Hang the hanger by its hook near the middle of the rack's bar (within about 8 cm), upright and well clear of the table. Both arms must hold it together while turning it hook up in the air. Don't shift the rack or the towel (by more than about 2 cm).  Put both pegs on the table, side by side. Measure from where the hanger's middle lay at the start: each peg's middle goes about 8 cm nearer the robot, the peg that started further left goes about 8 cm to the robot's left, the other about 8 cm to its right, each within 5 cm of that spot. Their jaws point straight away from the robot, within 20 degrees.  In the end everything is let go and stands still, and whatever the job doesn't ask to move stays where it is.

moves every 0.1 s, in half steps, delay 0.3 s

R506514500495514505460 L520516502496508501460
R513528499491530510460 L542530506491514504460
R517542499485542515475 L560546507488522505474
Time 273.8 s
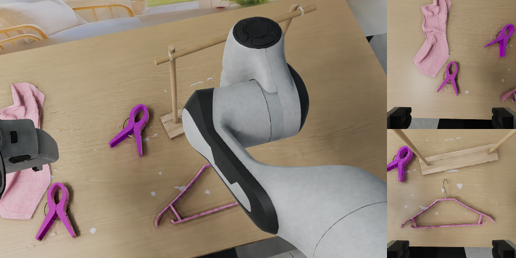C566 R523695338499600498597501525079e553609228 L415691310499600504597500525079e446609196

R521554498483548516500 L570558509484524506500
R521562498481552517510 L572564510484526506509
R521564498481554517500 L571564512484524506500
R519564499481554517500 L570564511484524506500
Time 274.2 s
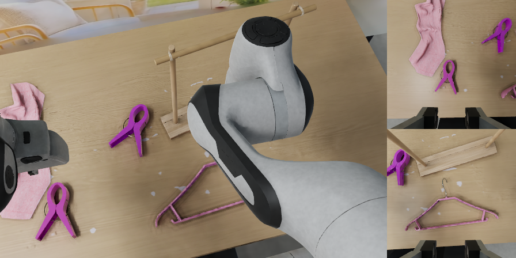C566 R524696338495600495599505513032e553608229 L420694310498600501598502519031e445608197

R519562499481554515500 L569564513484524506500
R519562499481552515500 L569564513484524506500
R519560497481552515500 L570562516484524506500
R519560497481554515500 L570560516484524506500
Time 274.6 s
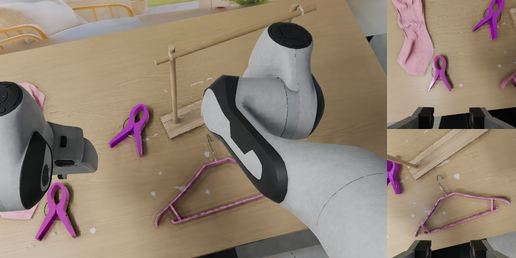C566 R528705338483598489598515484037e551606235 L432702311494600493600506503035e444606204

R521560498481554515500 L570558518484522506500
R521560498481554515500 L569560519483522508500
R521560498481554515500 L571560522483522508500
R521562498481554515500 L571560522485524508500
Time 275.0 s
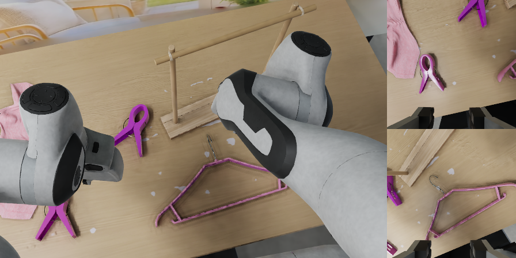C566 R530711338474595486590519462037e550604240 L441709312491599488599508492035e443604212

R521562498481554515500 L571562522485524508500
R522562496481554515500 L571562522483522508500
R522560496479552515500 L571562520483522508500
R522560496479552515500 L573564523483522508500
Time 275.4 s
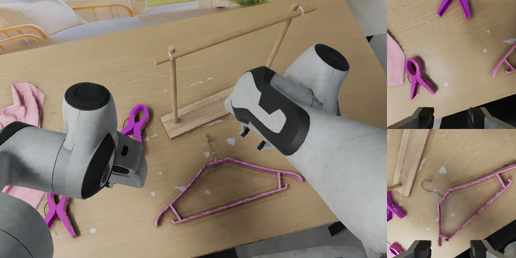C566 R533719338461591487573522436037e550603247 L452717313485597482597510477035e443602224

R522560496479552515500 L573564521483522508500
R522560496479554515500 L573564521483522508500
R522560496479554515500 L573564521483522508500
R524560496479552515500 L573564521483522510500
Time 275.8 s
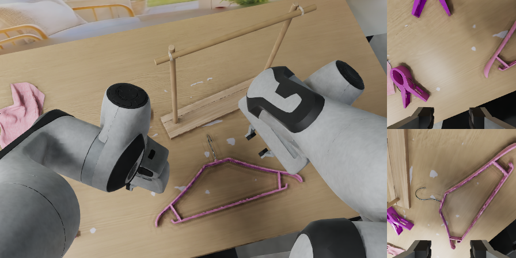C566 R536726338450586490553522418037e550602255 L462725315480595477593511464035e444603237

R524562496479552515500 L574564519483522510500
R526562497480552513500 L572562516481522509500
R526562497480550513500 L572562516480522511500
R525558499482546514500 L568558515482522512500
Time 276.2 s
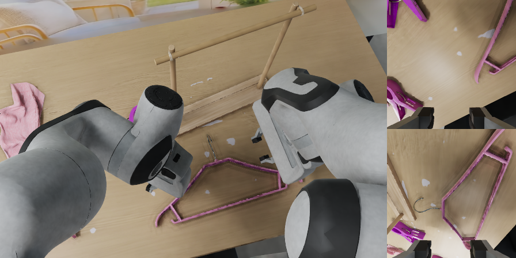C566 R539733338441581497528517406037e550602264 L473733317474593474587511452035e446605250

R525552501484542512500 L560552515485518510500
R522546502487534511500 L553546513485514508500
R517534505492522508500 L533534509490510507500
R513528504492518506500 L526528510492508508500
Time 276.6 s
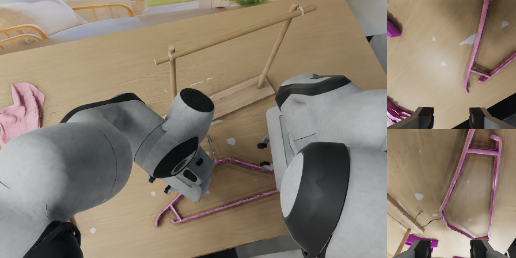C566 R542740337436576505503509400037e550603272 L483740318468590471580509441035e448610262

R511524505494516507500 L521522508492506508500
R509520505494516507500 L521520506493506509500
R509520505496516507500 L521518506493506509500
R510518503495514509500 L520520503493506509500
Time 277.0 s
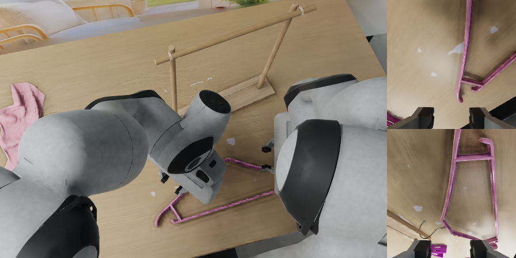C566 R543744337435575509492505400037e550604278 L487744319466589469577507437035e451614269

R508518502495514509500 L520520503494506507500
R508518502495514509500 L518520503494506507500
R505516504496512507500 L516516502496504507500
R503514503498508506500 L510512503496504507500
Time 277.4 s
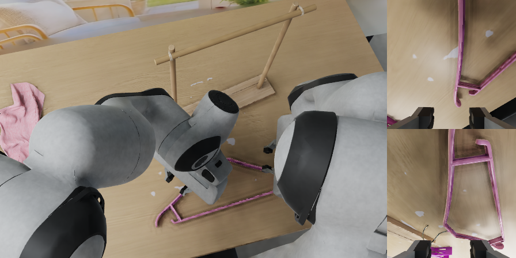C566 R544745337435575512486503401037e550604280 L490746320464588468575507434035e452616272

R503510503498504506500 L506508502496502507500
R501508502500502506500 L502506501498500508500
R501506502500502506500 L502506501498500506500
R501506502 L502506501498500506500
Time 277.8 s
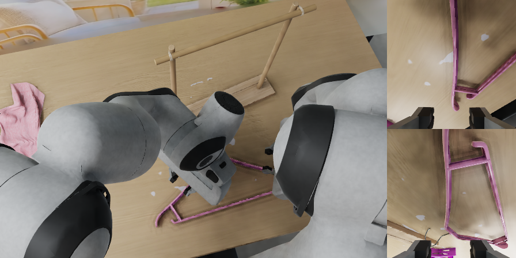C566 R545747337434574513481501402037e550605282 L492747320463587468574506433035e453617274

R503506503 L502506501
R502506501 L502504501
hold
hold
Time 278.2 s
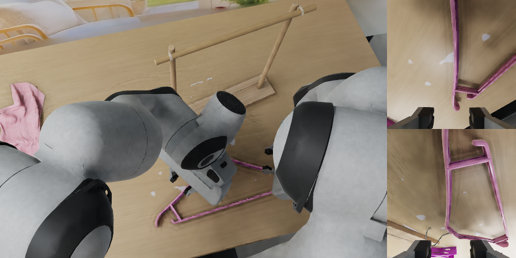C566 R545747338433573514480500402037e550605283 L492747320462587468573507432035e453618275

hold
hold
hold
hold
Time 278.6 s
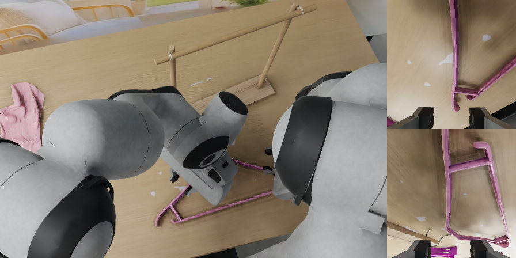C566 R545748338432572514480500402037e550606285 L492748321461586467573507432035e453619276

R501520502 L502522501
R501542502 L504546501
R503562503 L506566502
R504574501 L507578504
R501574502 L507578506
R501570502 L506574508
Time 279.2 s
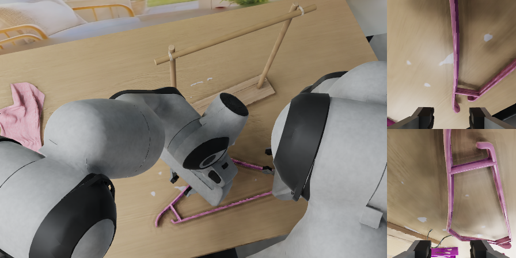C566 R546750338432572516479502402037e549608289 L492751320460585467573508432035e454621278

R501562504 L506564510
R501556502 L506558510
R501540502 L506540510
R499526502 L504526509
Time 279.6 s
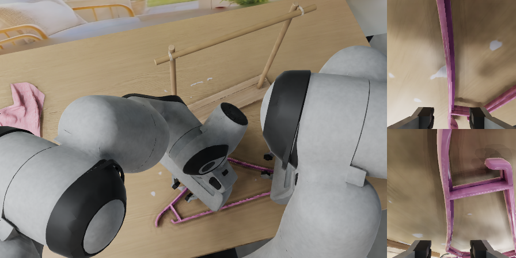C566 R546758338432572515479501402037e548612299 L492760320459585466573508432035e455626283

R499514502 L503516511
R497506503 L501510511
R498502501 L502508509
L500508508
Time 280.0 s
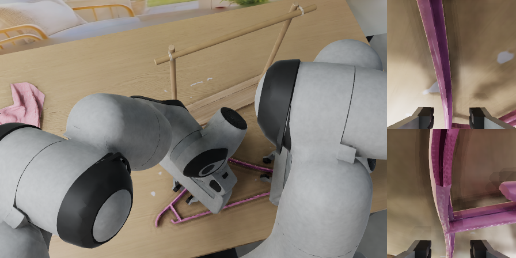C566 R546764338432572514480501402037e548616306 L493765320460585466573507432035e456629286

R498502499500500500464 L501508504503502497465
R498502499500500500464 L499506502502502499465
R500502500501500498481 L498504499501502498480
R500502500499500498492 L499502498500502500492
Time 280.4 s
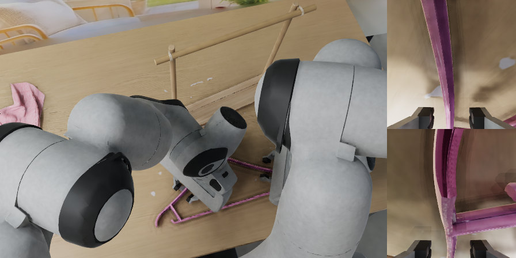C566 R546764338432572514480501402020e548617306 L493766321461586467573508432020e457629286

R500502500499500498492 L499502498500502500492
R500502500499500498492 L499502498500502500492
R500484500 L498484499
R499466502 L498466501
R499434504 L497434503
R498404506 L496402505
R498412499 L494410498
R496430491 L494426490
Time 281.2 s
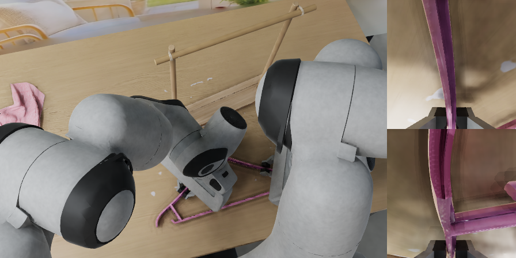C566 R546763339432572515480501402008e548615304 L493765322461586468573509432008e457628285

R497456482 L493452481492500498492
R495476480 L492470477490500497492
R495484480 L494480476490498499492
R497486482 L496482478490498499492
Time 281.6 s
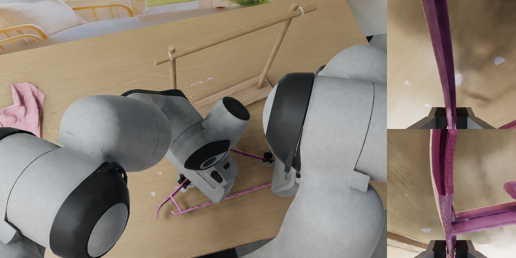C566 R546754342432572516480502402008e549611296 L494757325460587472573511432008e456624282

R497486487 L494482484492498498492
R498488493 L494484490
R497492497 L495488496
L496494499
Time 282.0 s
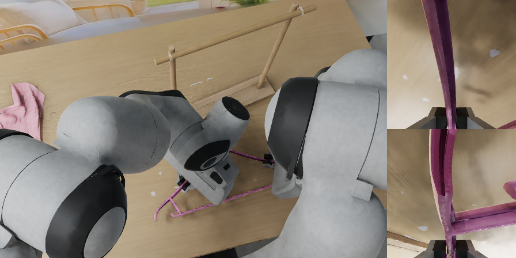C566 R546753340433573514480500402008e549609293 L493755322460586469573509432008e455623280

hold
R504504501
R504504501
R504504501
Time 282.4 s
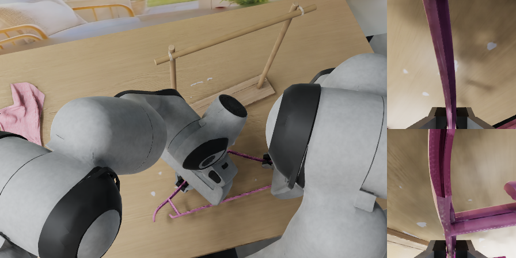C566 R545751339433572514480500402008e549608291 L493753322461586468573507432008e454622279

R504504501
R504504501
R503504503
R503504503
R503504503
R503504503
R509486513515500504492 L504486514515502504492
R512468522529502508492 L509470526529502508492
R516452533544504512492 L512456539544504512492
R518436540554506515492 L512444547554504515492
R515428542557506518492 L511438551558504514492
R513424541559506519492 L509436550560504515492
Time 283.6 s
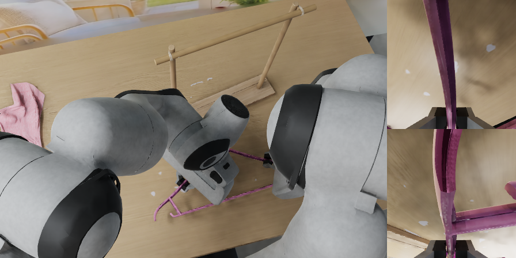C566 R547750341432571519480507402008e550608289 L494751324459587473573513433008e455621277

R511424541560506517492 L505436549561506513492
R510424540560508517492 L505436549559506512492
R510424540560508517492 L505436549559504512492
R510424540560508517492 L505436549559504512492
